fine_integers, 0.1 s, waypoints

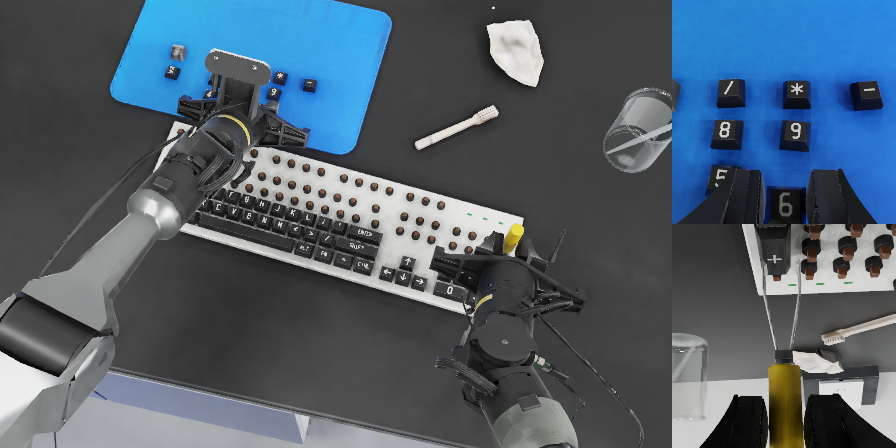R 463 -161 111, 79 -6 -61, 8 100 0, 13. L 611 171 47, 73 -4 -69, -8 -100 -3, 15. Camera 114 -38 990, 36 8 -93, 21 -98 0
46327,-16084,11095,918,22240,-407,1346,61124,17107,4716,28750,-1319,12403,1543

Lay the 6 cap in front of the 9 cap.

46342,-15996,11112,953,22209,-400,0,62907,15957,4716,28465,-1491,12934,0
